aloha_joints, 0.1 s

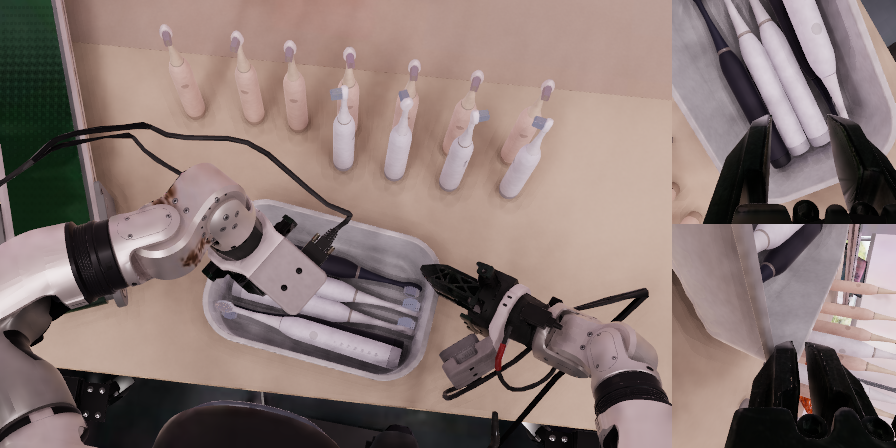R joints -43 -60 61 28 -55 -46 -32, 287 -104 76, 35 86 -37, 13 35 93, 6. L joints -73 54 -64 -14 -7 30 -77, 249 56 117, -9 -28 -96, -86 51 -7, 30. Camera 71 -41 972, 27 5 -96, 18 -98 0
[-1.281, 0.943, -1.117, -0.244, -0.122, 0.523, -1.350, 0.36, -0.745, -1.050, 1.064, 0.493, -0.960, -0.806, -0.567, 0.08]

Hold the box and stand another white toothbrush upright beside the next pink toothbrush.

[-1.226, 1.027, -1.086, -0.246, -0.313, 0.551, -1.274, 0.35, -0.741, -1.053, 1.068, 0.491, -0.953, -0.808, -0.547, 0.10]
